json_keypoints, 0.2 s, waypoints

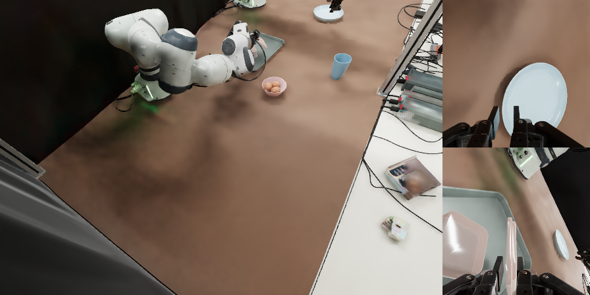R 295 -34 109, -8 90 -44, 42 43 80, 20. L 542 467 107, -29 39 -87, -45 75 48, 22. Camera 853 -1124 863, -36 44 -82, 83 55 -8
{"right": {"points": [304.2, -141.7, 161.4, 286.3, -42.6, 93.2, 303.1, -25.6, 125.1]}, "left": {"points": [576.8, 420.4, 211.6, 532.2, 482.7, 116.9, 551.1, 451.2, 96.6]}}

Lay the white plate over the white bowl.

{"right": {"points": [304.2, -141.7, 161.4, 290.4, -38.4, 101.0, 299.0, -29.8, 117.2]}, "left": {"points": [594.2, 420.2, 198.4, 551.6, 486.8, 105.7, 570.2, 455.6, 84.3]}}
